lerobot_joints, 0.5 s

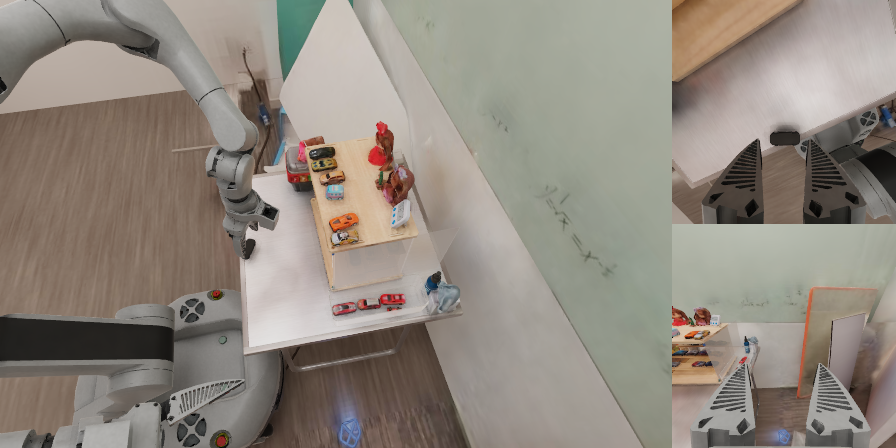R joints -127 4 9 -162 5 -17 5, 338 -274 313, 93 -4 -37, -3 -100 1, 119. L joints -35 49 121 -105 -133 51 45, 339 210 66, -11 5 -99, -47 -88 0, 82. Camera 482 -331 963, 11 52 -85, 98 -21 0
{"right_j1.pos": -127.4, "right_j2.pos": 4.1, "right_j3.pos": 8.7, "right_j4.pos": -162.4, "right_j5.pos": 5.1, "right_j6.pos": -16.7, "right_j7.pos": 5.1, "right_grip.pos": 99, "left_j1.pos": -34.6, "left_j2.pos": 49.5, "left_j3.pos": 120.7, "left_j4.pos": -104.6, "left_j5.pos": -132.7, "left_j6.pos": 50.6, "left_j7.pos": 45.1, "left_grip.pos": 68}

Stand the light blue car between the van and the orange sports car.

{"right_j1.pos": -127.4, "right_j2.pos": 4.1, "right_j3.pos": 8.7, "right_j4.pos": -162.4, "right_j5.pos": 5.1, "right_j6.pos": -16.7, "right_j7.pos": 5.1, "right_grip.pos": 99, "left_j1.pos": -36.1, "left_j2.pos": 50.4, "left_j3.pos": 123.1, "left_j4.pos": -106.3, "left_j5.pos": -132.4, "left_j6.pos": 48.2, "left_j7.pos": 44.2, "left_grip.pos": 69}
